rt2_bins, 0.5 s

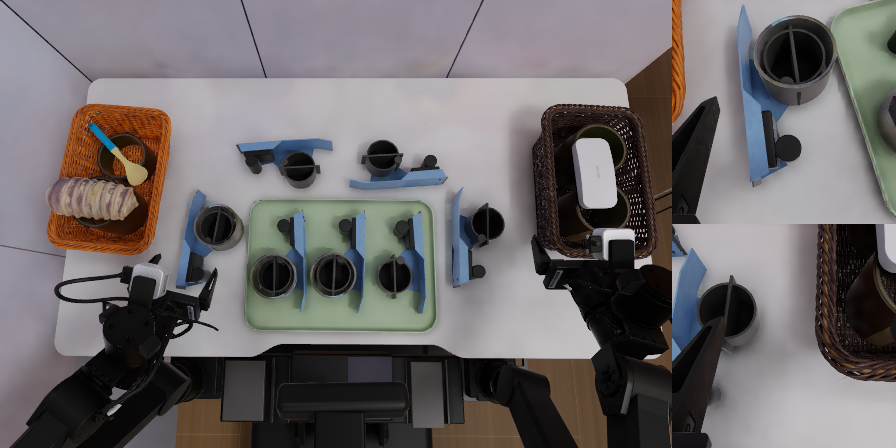R 255 -362 178, 79 0 -61, 2 -100 2, 90. L 210 260 156, 79 -16 -60, -22 -97 -3, 94. Camera 145 4 847, 20 1 -98, 1 -100 -1

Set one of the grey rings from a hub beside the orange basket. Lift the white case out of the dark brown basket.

0 172 95 130 129 158 128 13 126 72 116 135 144 83 0
